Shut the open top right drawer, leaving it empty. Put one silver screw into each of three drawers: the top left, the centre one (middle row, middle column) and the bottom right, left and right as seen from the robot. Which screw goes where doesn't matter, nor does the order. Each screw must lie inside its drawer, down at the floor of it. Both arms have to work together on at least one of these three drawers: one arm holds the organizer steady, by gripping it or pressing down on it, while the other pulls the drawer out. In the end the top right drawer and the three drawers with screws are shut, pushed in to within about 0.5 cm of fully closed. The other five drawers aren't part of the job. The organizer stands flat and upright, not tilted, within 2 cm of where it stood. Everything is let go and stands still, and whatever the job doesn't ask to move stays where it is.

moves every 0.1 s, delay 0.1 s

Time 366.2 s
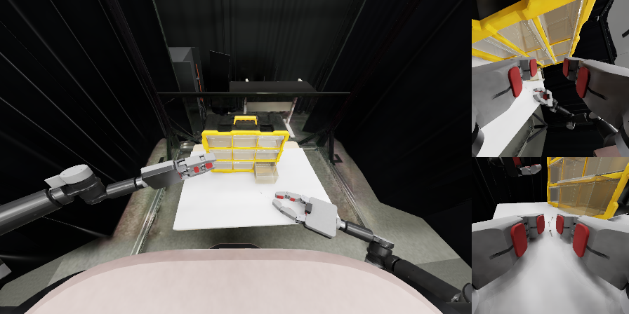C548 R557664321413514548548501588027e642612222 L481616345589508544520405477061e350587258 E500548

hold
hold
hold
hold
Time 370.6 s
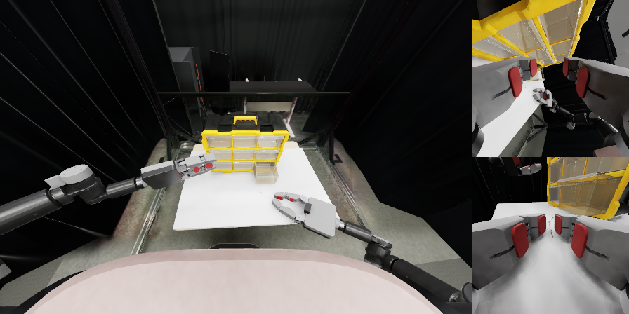C548 R556665321413514548548502588024e642613223 L481616345589508544520405477061e350587258 E500548

R500502501
R500502500
R500502500
hold
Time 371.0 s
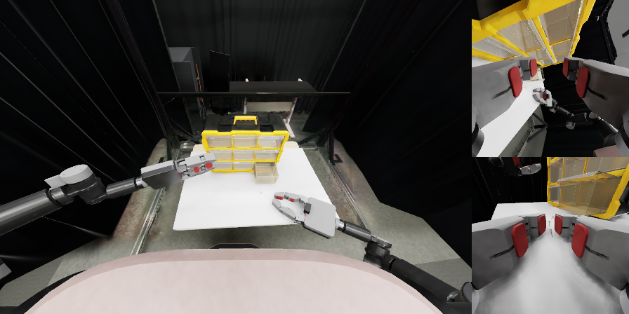C548 R556665321413514548548502588024e641613223 L481616345589508544520405477061e350587258 E500548

Re495503501
Re496503501
hold
hold
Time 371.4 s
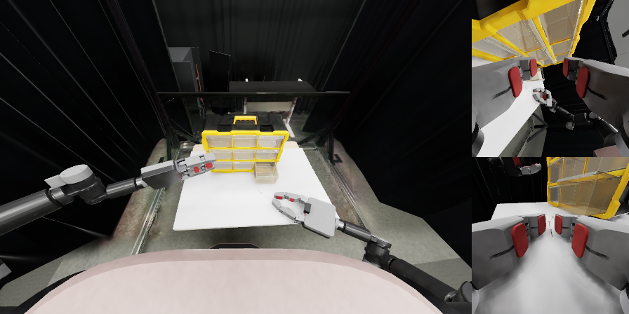C548 R556665322413514548548502588024e640614223 L481616345589508544520405477061e350587258 E500548

hold
R500501500501500500495
R500501500501500500495
hold
